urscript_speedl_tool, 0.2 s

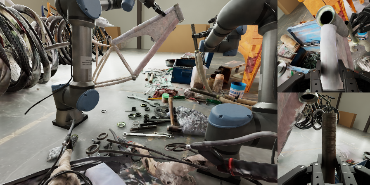R 420 4 1136, -57 13 81, 78 -21 58, 26. L 183 -147 1178, 81 50 31, 7 44 -90, 34. Camera 477, 0 38 93, 100 0 0

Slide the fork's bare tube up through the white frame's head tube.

speedl(in_tool([-0.018, -0.074, 0.076, 0.01, -0.15, -0.13]), a=5) # right
rq_move(255) # right
speedl(in_tool([-0.007, 0.027, 0.061, 0.02, -0.05, 0.02]), a=5) # left
rq_move(255) # left
